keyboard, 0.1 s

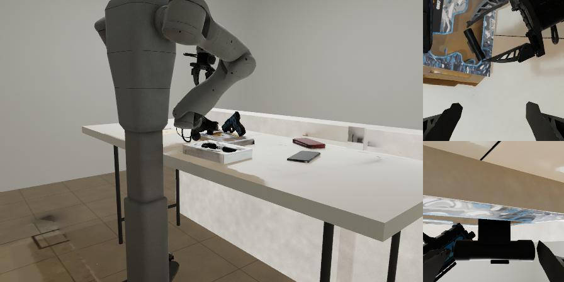R -11 225 1520, 39 33 86, -91 0 41, 78. L -45 31 1591, -6 97 -25, -75 -21 -62, 57. Camera 282, 0 18 98, 100 0 0

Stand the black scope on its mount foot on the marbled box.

R> a5 r3 s10 L> z2
